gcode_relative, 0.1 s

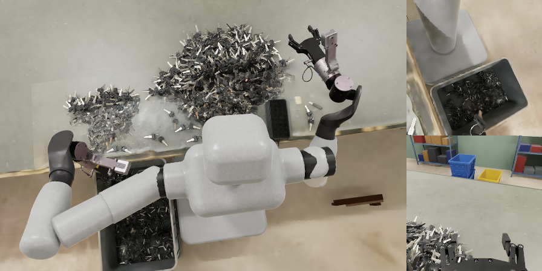R 466 -321 248, 93 28 -24, 29 -96 2, 71. L 73 426 73, -29 -24 -93, -91 36 19, 22. Camera -52 95 1350, 18 -3 -98, -12 -99 0

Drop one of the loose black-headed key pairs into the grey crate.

T2 G91 G1 X-4.7 Y2.0 Z-2.0 A0.7 B0.5 C0.2 S11.2
